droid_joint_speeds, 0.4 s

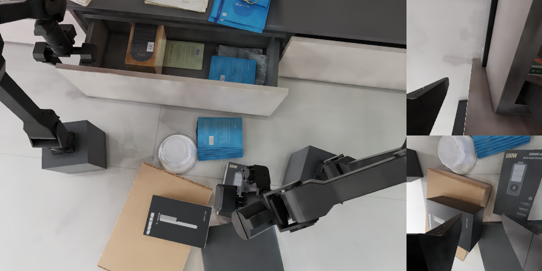R joints 43 79 49 -39 15 115, -102 -124 251, 6 43 -90, 3 -90 -43, 49. L joints 82 105 59 -52 -1 0, 267 439 163, -14 1 -99, 11 -99 -2, 85. Camera -114 -33 970, 23 2 -97, 11 -99 1

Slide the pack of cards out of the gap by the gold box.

[0.00, 0.00, 0.00, 0.00, 0.00, 0.00, 0.41, 0.00, 0.05, -0.03, 0.08, 0.00, 0.02, 0.00]
